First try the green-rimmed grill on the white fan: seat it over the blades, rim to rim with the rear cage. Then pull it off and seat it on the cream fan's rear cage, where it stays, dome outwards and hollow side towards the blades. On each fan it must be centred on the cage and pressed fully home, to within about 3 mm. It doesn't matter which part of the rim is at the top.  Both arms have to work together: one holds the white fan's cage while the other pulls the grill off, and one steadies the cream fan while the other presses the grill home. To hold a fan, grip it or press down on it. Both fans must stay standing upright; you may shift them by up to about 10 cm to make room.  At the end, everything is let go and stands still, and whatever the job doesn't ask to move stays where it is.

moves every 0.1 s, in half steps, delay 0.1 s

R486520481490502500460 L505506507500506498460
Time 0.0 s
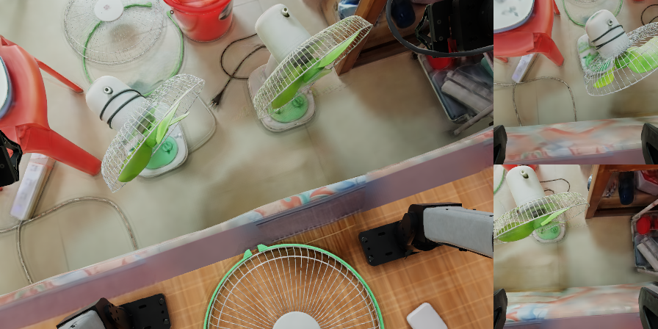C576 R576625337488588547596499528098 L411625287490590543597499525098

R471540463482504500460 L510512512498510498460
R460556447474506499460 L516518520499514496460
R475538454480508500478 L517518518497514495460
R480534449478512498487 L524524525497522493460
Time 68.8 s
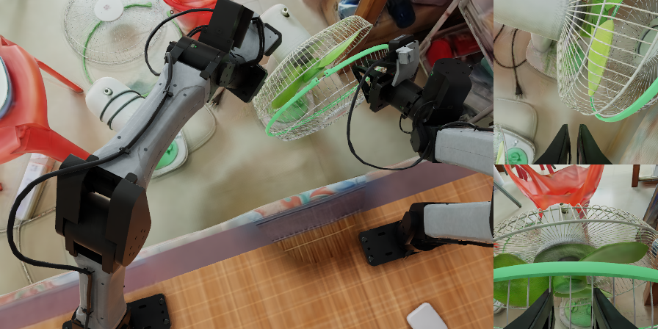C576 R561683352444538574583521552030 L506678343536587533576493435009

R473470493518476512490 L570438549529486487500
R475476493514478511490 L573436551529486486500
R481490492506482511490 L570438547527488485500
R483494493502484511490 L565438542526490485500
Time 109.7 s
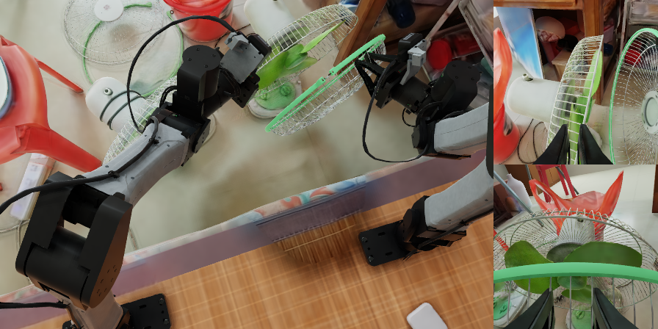C576 R559680355432520571574523564030 L508665351560537571572514432009

R476508528497520504490 L544538527465526509500
R477508532497520504490 L544560527461528511500
R479506533498520502490 L540570524461528511500
R487500532500516502490 L537572520464526509500
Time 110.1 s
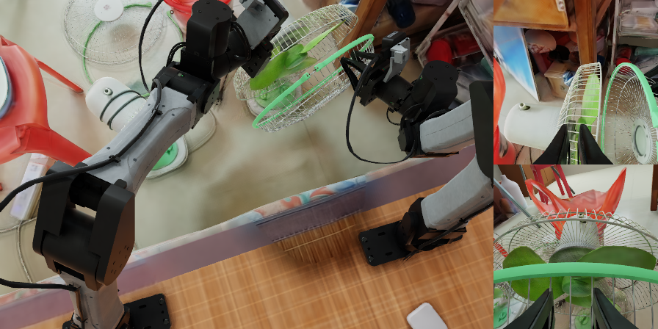C576 R552682356435522572576524561030 L515657360566540564565512425009

R500494533504516501490 L535570511466526507500
R504496529504516501490 L535568511468526508500
R504498523502512500490 L529570506470524506500
R502496521502510502490 L522570500470520506500
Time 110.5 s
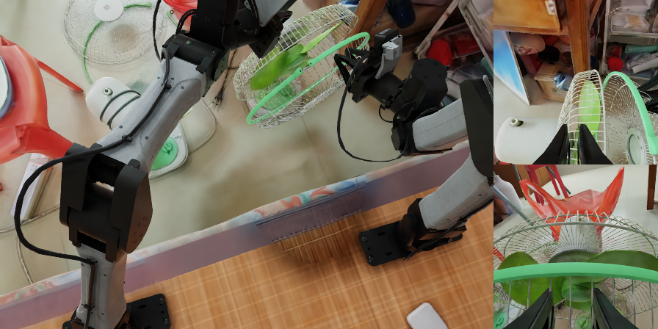C576 R550682359437522575578524558030 L521656367571544556558509419009

R504494519504510503490 L514572491473516505500
R505496517504510503490 L512576490473516505500
R503498515502508502490 L512578490475516503500
R505496515504508501490 L513578496477514504500
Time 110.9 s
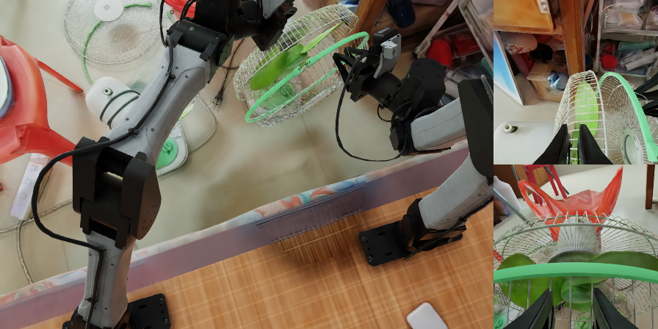C576 R550682359438522575578525557030 L522657368572546552555507417009

R505496515504508501490 L513578495477514504500
R504494513504506501490 L513576495477514502500
R504494511 L514572493479514502500
R503494507 L508568489479512502500
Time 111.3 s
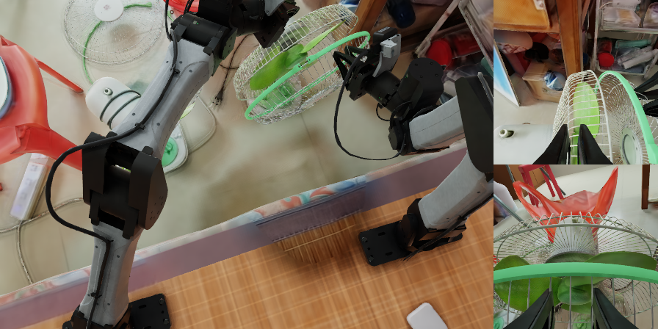C576 R550682360440522577580525555030 L524659370573547549553506415009

R501496504 L507566487481512502500
L505562485481510502500
L505562487481510502500
L505562487481508502500
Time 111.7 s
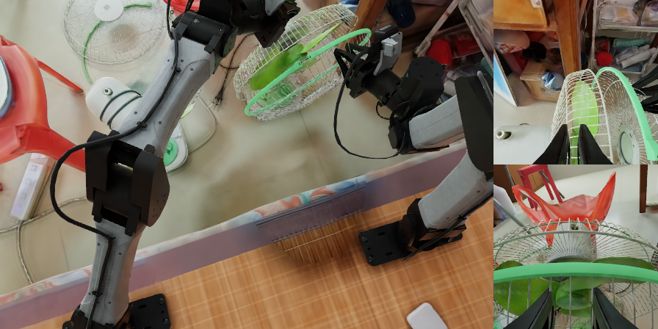C576 R550681361440521578580524555030 L524660370574548547551505414009

L505560487482508500500
L503558486484506501500
L502540490487504502500
L501520494494502501500
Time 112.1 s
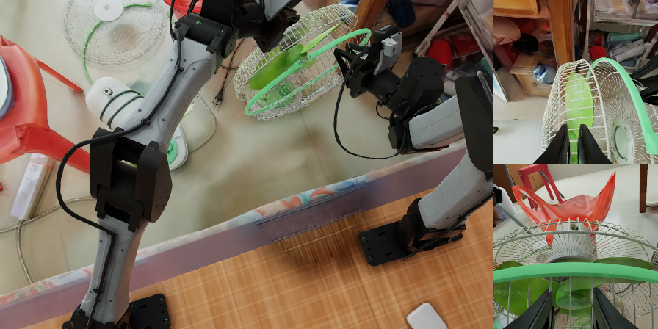C576 R550681361440521578580524555030 L524665369575551543549501413009

L501506496
hold
L500494500
L500496502
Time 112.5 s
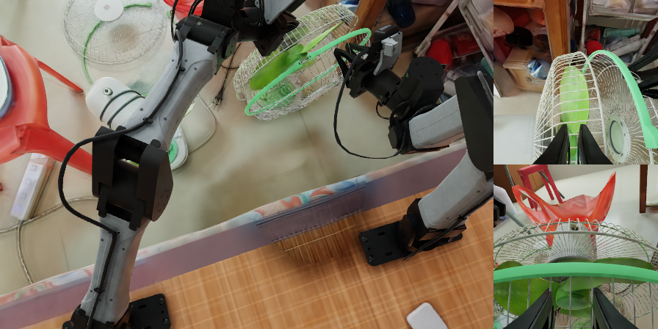C576 R550681361440521578580524555030 L524668368575552540548498412009

L500496502
L500496502
L500496502
L500496500
hold
L500494500
L500490502
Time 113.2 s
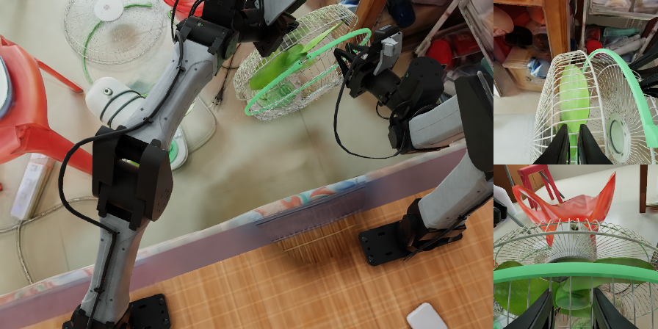C576 R550681361440521578580524555030 L524669368575552540548498412009

L500490502
L500488502
R498500500 L500498502
R496498499 L500508502
R494498501 L500516500
R493496503 L500524500
R491494504 L500520500
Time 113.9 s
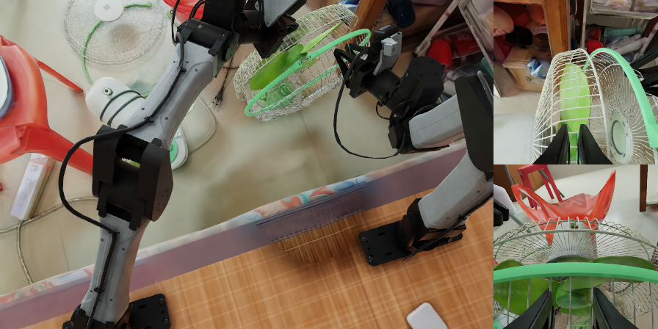C576 R550681361440521577580524555030 L524670368575552541548499412009

R493494507 L500514502
R494494507 L500518500
R497496505 L498522498
R497496504 L498516498
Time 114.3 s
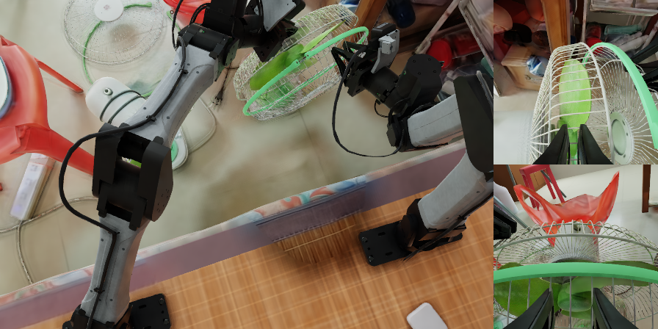C576 R549681362439521577579524556030 L524673368575552541548499412009

R497498504 L498512498
R499498504 L499516494
R501496506 L498516491
R501496504 L498520489495500503500
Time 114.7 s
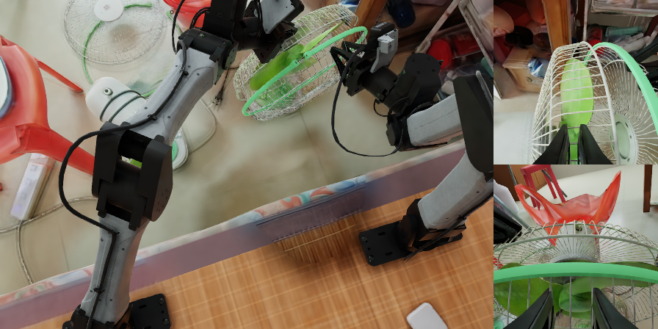C576 R548681362439521576579524556030 L524674369576549542548501412009

R501498504 L496524487493500503500
R502498502 L496524487491500504500
R502498502 L496524487491500504500
R502498502 L496526487491500504500
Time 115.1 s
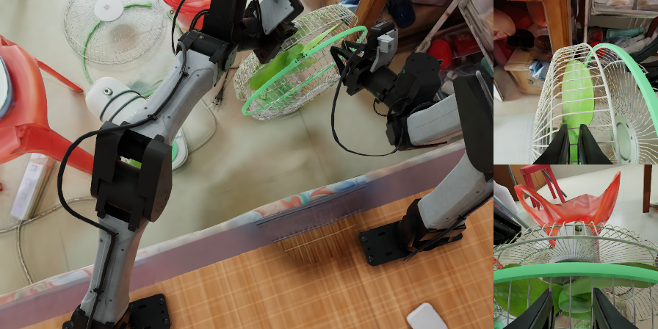C576 R548681362439521577579524556030 L524674369576549543548501412009

L496524487491500504500
L496524487491500504500
L496526487491500504500
L496524487491500504500
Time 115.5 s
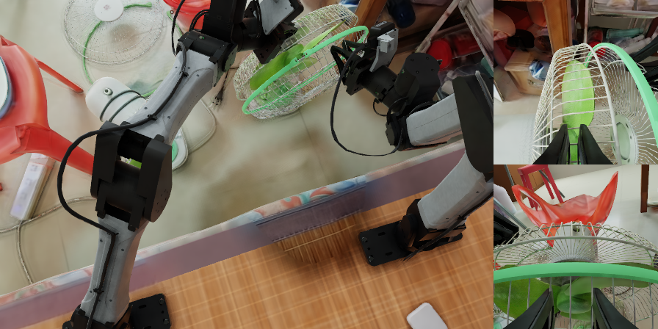C576 R548681363440521577580524555030 L524674369576548543548502412009

L496524487491500504500
L496524489491500504500
L496522491491500504500
L495520493491500504500
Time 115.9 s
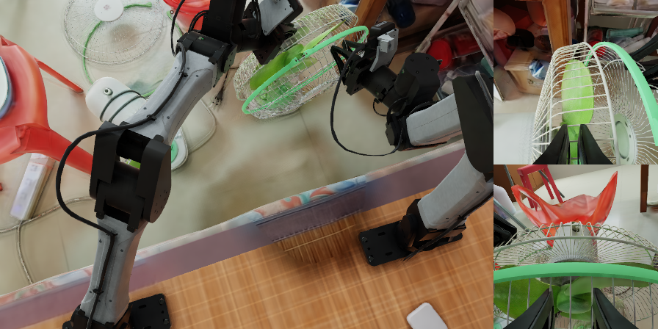C576 R548681363440521577580524555030 L524674368576549543548501412009

L497520493493500505500
L497520493493500505500
L497518495493500503500
L496518497493498503500
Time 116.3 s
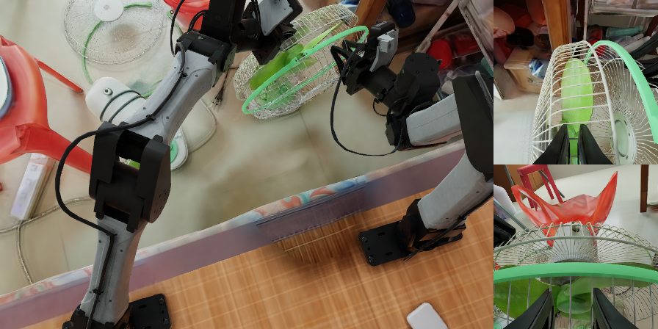C576 R548681363440521577580524555030 L524674368576549542548501412009

L498518498
L498516498
L498516498
L498516498
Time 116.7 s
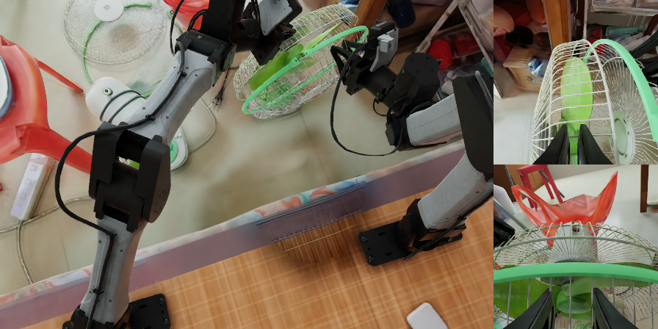C576 R548681363440521577580524555030 L524674368576550542548500412009

L500516498
L498514498
L498514498
L500514498
L500514498
L500514498
L500514498
L500514498
L500514498
L500514498
L500514498
R498498502 L499516496
R495498503 L495518493
R494496507 L495520493
R493496513 L494524491
R494494517 L494524491
